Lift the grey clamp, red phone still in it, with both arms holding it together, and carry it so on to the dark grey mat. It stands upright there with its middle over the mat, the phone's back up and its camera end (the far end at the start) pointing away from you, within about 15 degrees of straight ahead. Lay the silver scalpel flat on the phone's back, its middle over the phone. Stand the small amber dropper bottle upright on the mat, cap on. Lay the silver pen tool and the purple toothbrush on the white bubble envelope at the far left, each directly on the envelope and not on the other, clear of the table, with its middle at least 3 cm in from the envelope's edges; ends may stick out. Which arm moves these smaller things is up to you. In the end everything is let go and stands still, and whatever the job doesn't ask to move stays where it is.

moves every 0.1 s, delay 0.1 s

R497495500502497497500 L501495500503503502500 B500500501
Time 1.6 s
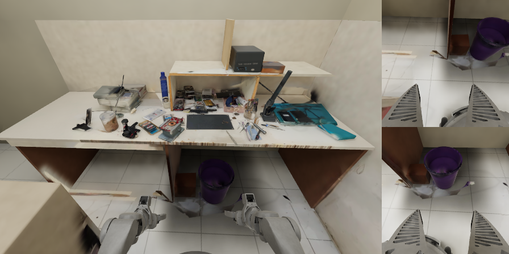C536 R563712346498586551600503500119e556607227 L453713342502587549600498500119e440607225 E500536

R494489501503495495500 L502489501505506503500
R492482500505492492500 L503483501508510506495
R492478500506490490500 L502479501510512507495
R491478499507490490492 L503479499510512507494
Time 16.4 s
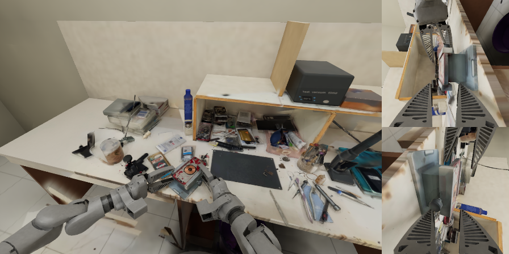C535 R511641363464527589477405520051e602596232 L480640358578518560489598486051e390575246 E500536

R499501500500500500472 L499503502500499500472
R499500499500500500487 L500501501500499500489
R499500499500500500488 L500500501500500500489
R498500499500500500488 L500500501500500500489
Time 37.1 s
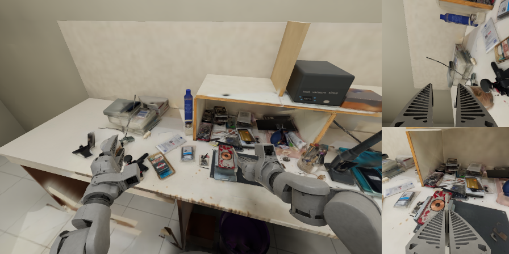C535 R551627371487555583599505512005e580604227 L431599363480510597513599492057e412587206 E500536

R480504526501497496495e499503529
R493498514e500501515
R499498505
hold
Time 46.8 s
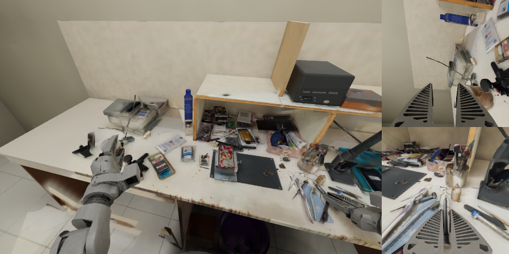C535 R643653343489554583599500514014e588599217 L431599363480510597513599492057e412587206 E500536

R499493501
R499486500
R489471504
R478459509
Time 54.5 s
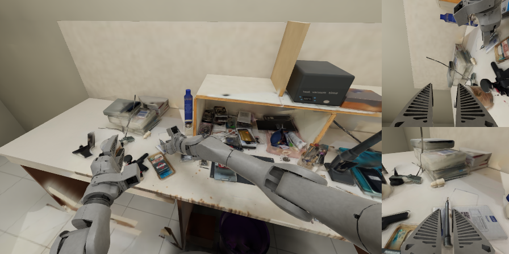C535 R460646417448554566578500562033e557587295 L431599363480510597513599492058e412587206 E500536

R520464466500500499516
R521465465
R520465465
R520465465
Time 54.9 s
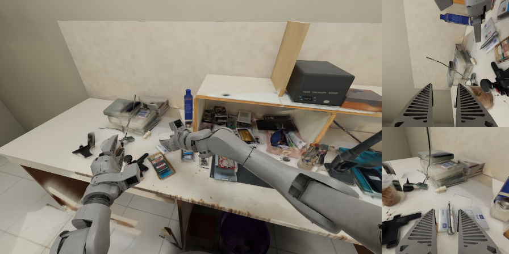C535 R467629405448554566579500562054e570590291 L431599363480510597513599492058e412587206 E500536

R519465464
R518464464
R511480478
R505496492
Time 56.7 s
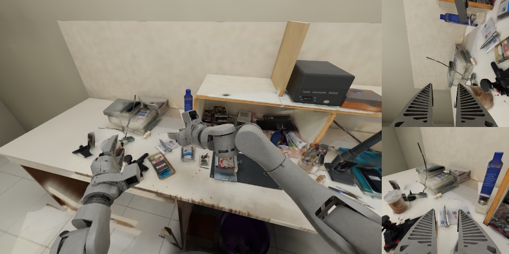C535 R482610397451548573585509551054e576596279 L431599363480510597513599492058e412587206 E500536

R570507516500522514500e490522449
R592518511499526513500e490520442
R613530501498528510500e490517437
R631540487498530506500e491512433
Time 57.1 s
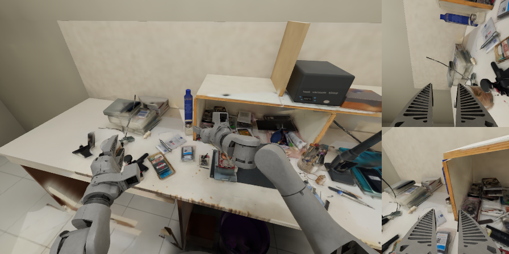C535 R517612405471540587595524520054e573604260 L431599363480510597513599492058e412587206 E500536

R643548469497531502500e492507430
R648550450496531498500e494501431
R650546434496530494500e495496432
R643538421495527491500e495491435
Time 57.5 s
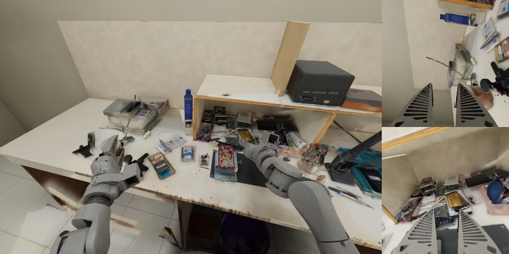C535 R578627394512541590594524477054e571606235 L431599363480510597513599492058e412587206 E500536

R628528414495524489500e496487441
R608517416495520489500e497485449
R586508426495515489500e497486458
R562502443496511491500e498488469
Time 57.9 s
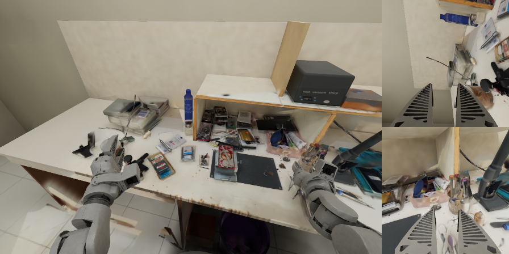C535 R629635363546542578584507446054e571602214 L431599363480510597513599492058e412587206 E500536

R534500465498506495500e498492481
R514499485499502498500e498496492
R504499496
hold
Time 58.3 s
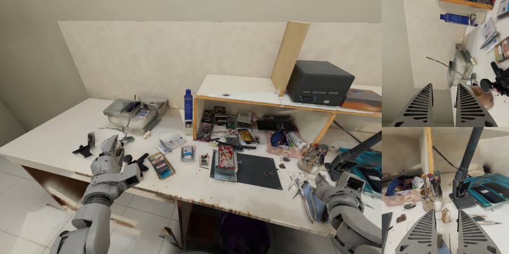C535 R642636351554541573580501440054e570599207 L431599363480510597513599492058e412587206 E500536

hold
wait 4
R503504504
R505508507
R507508510
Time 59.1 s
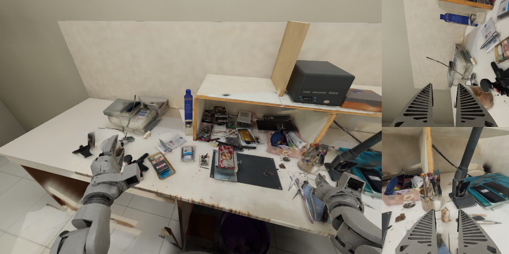C535 R643637351554542573580500440054e570599208 L431599363480510597513599492058e412587206 E500536

R507506512502500499500
R507506513
R504508513
R504508513
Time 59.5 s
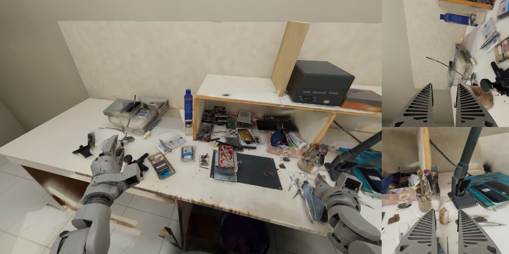C535 R646641354555541573580500440054e571601211 L431599363480510597513599492058e412587206 E500536

R504508512
R504508512
R504509512
R503508512
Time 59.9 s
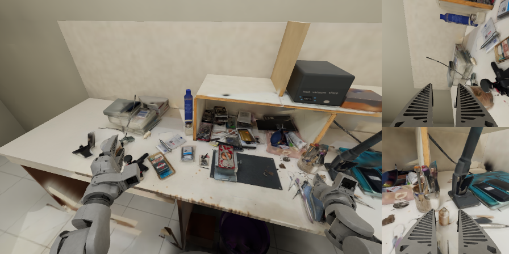C535 R649645357555541573580500440054e572602215 L431599363480510597513599492058e412587206 E500536

R502509511
R502510510
R501508508
R500505506
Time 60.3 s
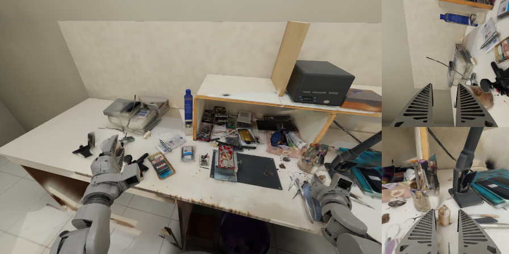C535 R650650360555541573580500440054e572603218 L431599363480510597513599492058e412587206 E500536

R499503505
R498501504500500500463
R498499504500500500463
R498499503500500500481
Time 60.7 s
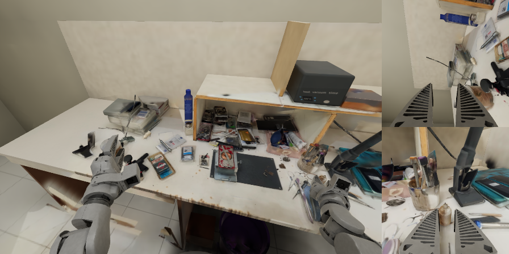C535 R651651361555541573580500440031e572604219 L431599363480510597513599492058e412587206 E500536

R498499503501500500492
R498499502501500500492
R498498503501500500492
R499490502
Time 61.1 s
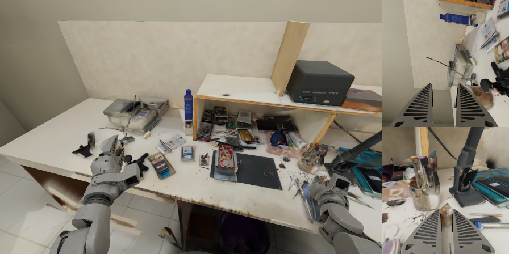C535 R650651361555540573580500440026e572604219 L431599363480510597513599492058e412587206 E500536

R500481501
R495476500
R491473499
R489473499
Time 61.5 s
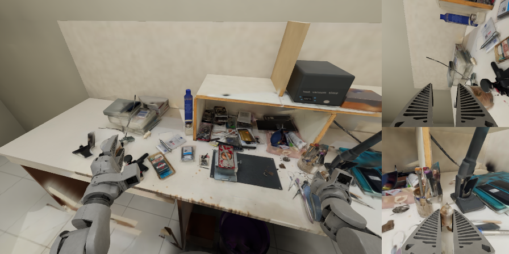C535 R648643362555540573580501440026e573603219 L431599363480510597513599492058e412587206 E500536

R489474499
R494485498
R499496498
R501502497
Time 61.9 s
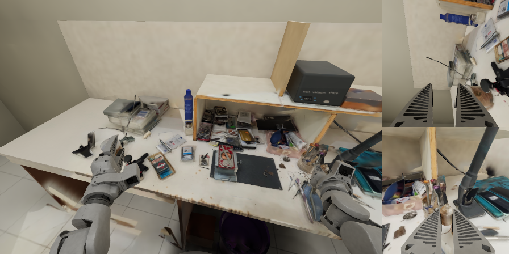C535 R645635362555539574580500440026e572603219 L431599363480510597513599492058e412587206 E500536

R501502498
R501502498
R501501498
R501501498
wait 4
R483501506500495499490e502499496
R438506519500484498490e503495485
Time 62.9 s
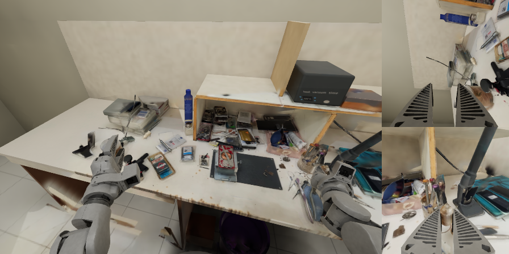C535 R644636362555540574580500440026e573603217 L431599363480510597513599492058e412587206 E500536

R383513527500472498490e506490474
R353517516500466499490e508487468
R358517499499468501490e508485468
R402512490499478501490e506489478
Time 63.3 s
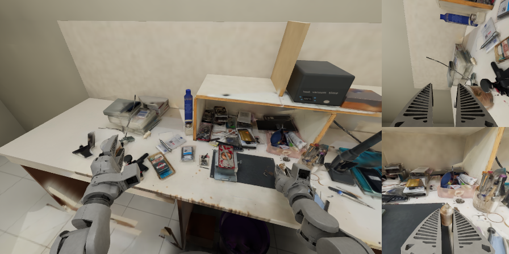C535 R597642369524540588597500474026e574600209 L431599363480510597513599492058e412587206 E500536

R458503494500490500490e504494490
R490499499
R497498501
R497498501
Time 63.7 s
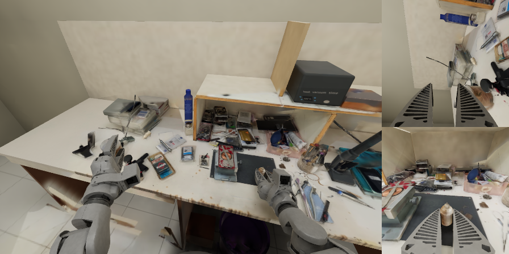C535 R580644366511541590599500488026e575597204 L431599363480510597513599492058e412587206 E500536

R497498501
R497498501
R497499501
R498499500
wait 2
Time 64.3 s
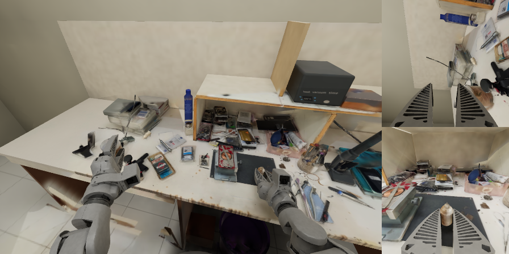C535 R579644366511541591599500488026e575597204 L431599363480510597513599492058e412587206 E500536

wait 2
R500503502
R500507504
R499510505
R500510506501501501490
R500510504
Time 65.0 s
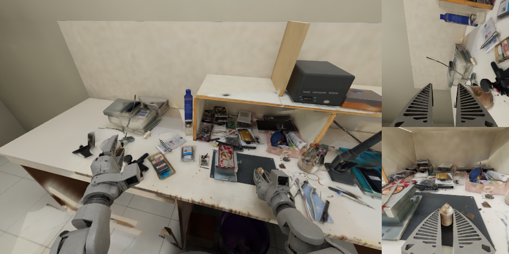C535 R579646367511541591599500488026e575598205 L431599363480510597513599492058e412587206 E500536

R500510502
R500507501
R500506501
R500503501500500500523
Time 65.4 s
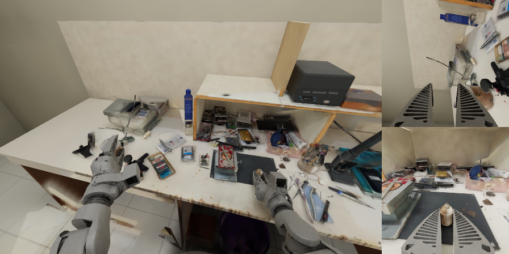C535 R579649368511540591599501488026e574598206 L431599363480510597513599492058e412587206 E500536

R500502501500500500523
R500501501500500500517
hold
hold
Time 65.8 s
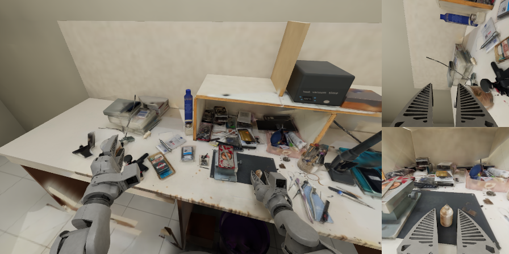C535 R579650368511540591599501488047e574598206 L431599363480510597513599492058e412587206 E500536

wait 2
R500488500
R500475500
R502469499
R502471498
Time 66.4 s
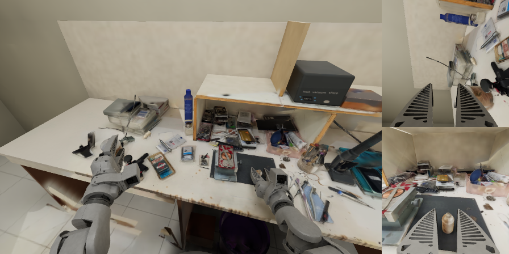C535 R578643369510540591599501488047e575598206 L431599363480510597513599492058e412587206 E500536

R506472494499500500482
R510473490499500500482
R510474488499500499491
R509475488
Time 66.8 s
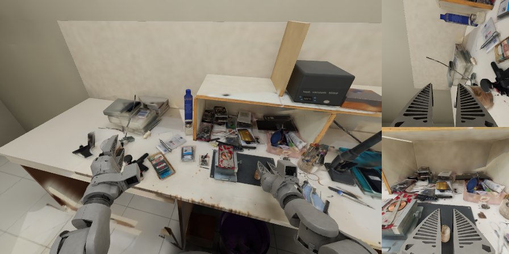C535 R580631367510540591599501488027e577597205 L431599363480510597513599492058e412587206 E500536

R506486492
R503497496
R502502498
R503501498
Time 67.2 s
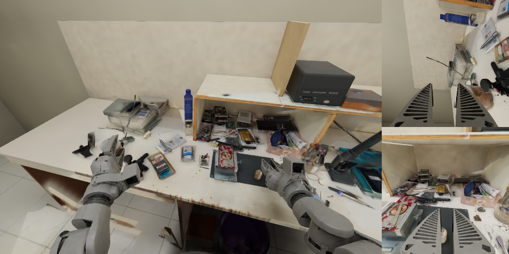C535 R582626365510540591599501489028e578596203 L431599363480510597513599492058e412587206 E500536

R503501498
R503501498
R501501499
hold
hold
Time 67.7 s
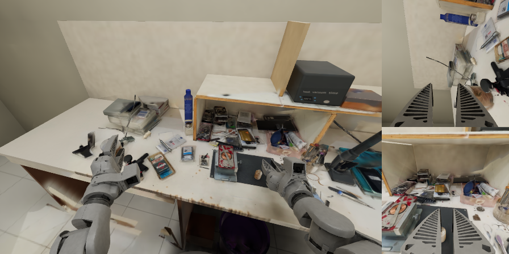C535 R582626365511540591599500488028e577596202 L431599363480510597513599492058e412587206 E500536

hold
R507505493499501501500e497497493
R524518474497503503500e491488478
R543532448494506504500e484476459
R558539425491508504500e480464448
R562538413490508502500e478457448
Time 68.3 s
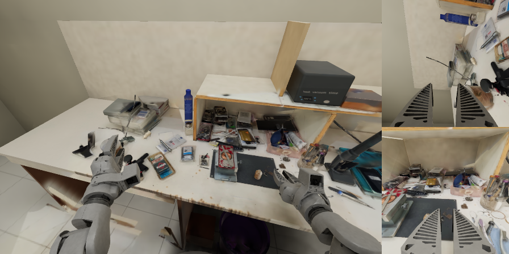C535 R596633352514545588598502483028e574590193 L431599363480510597513599492058e412587206 E500536

R554528417491506500500e480458455
R535517441493504500500e486469471
R514509472497502500500e493485487
R502502493
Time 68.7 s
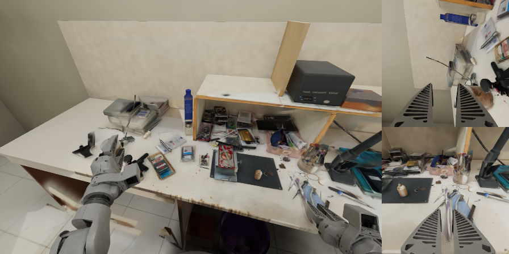C535 R614642326520554581597500476028e569577178 L431599363480510597513599492058e412587206 E500536

hold
hold
hold
R500504505
R501507510
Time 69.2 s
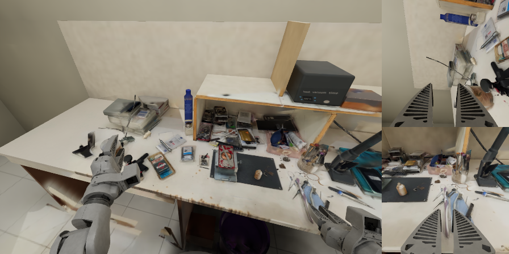C535 R615643325521554581597500475028e569577178 L431599363480510597513599492058e412587206 E500536

R502507514500499500500
R503508514
R503507514500499500500
R501505511
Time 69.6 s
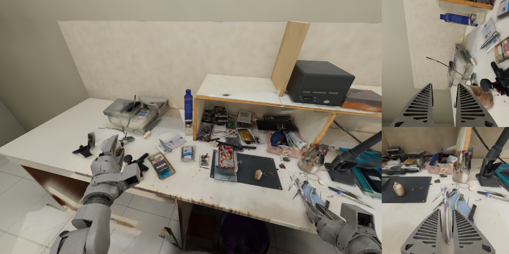C535 R616646329520554582597500476028e570580181 L431599363480510597513599492058e412587206 E500536

R500506510
R501508511
R502509513
R502509514
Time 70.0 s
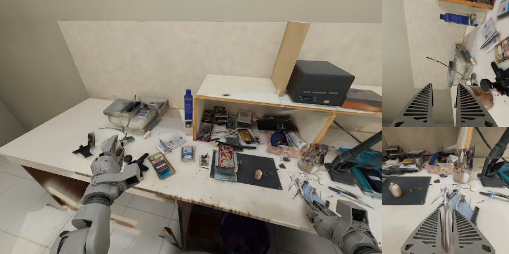C535 R617648333520554582597501476028e572584185 L431599363480510597513599492058e412587206 E500536

R501506509
R501507507
R502510507
R502507507
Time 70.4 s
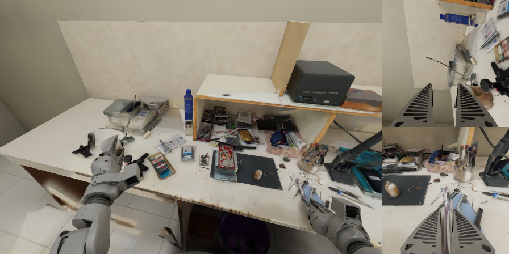C535 R617652336519555582597501476028e573587188 L431599363480510597513599492058e412587206 E500536

R500502505
R499501503500499500472
R500500503500499500472
R500499502500500500486
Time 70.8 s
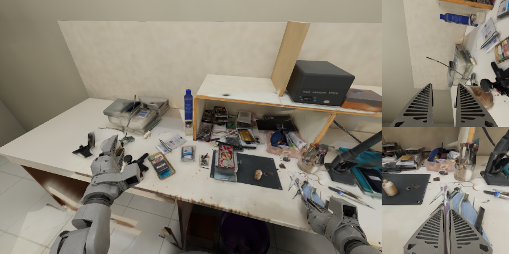C535 R617653337519555582597500477015e573588189 L431599363480510597513599492058e412587206 E500536

R500499501500500500486
R500499501500500500486
R500492501
R500485501
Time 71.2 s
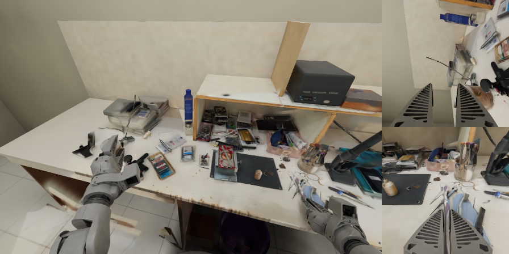C535 R617653338519555582597501477014e574588190 L431599363480510597513599492058e412587206 E500536

R491471507
R480461512
R474454517
R474453518
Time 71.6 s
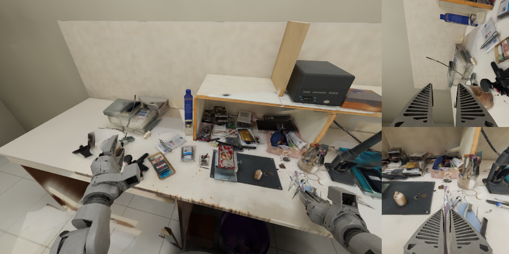C535 R610639341519555581597501477014e573590193 L431599363480510597513599492058e412587206 E500536

R475452518
R475451519
R475451519
R476450520
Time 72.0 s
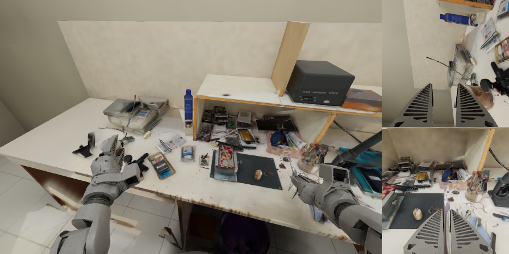C535 R601624347519556581597501477014e572596202 L431599363480510597513599492058e412587206 E500536

R486467514e493518542
R497484508e503505513
R504497501
R502499501
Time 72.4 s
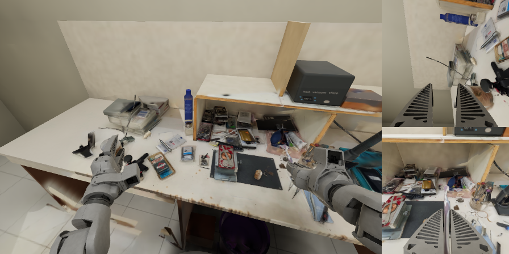C535 R596613351519555582597501477014e569603216 L431599363480510597513599492058e412587206 E500536

hold
hold
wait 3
R498501502e501500499
R491503509501499503490e499501503
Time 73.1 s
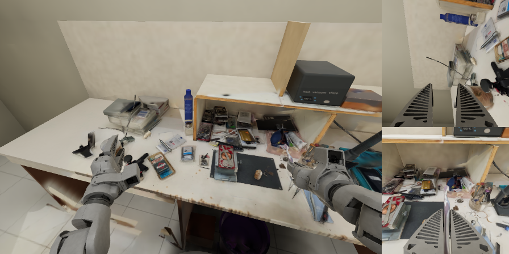C535 R596613351519555582597500477014e569603216 L431599363480510597513599492058e412587206 E500536

R479506520502498506490e496503510
R468509531503497510490e492506518
R460510540503497512490e491507525
R447510548504495514490e489507532
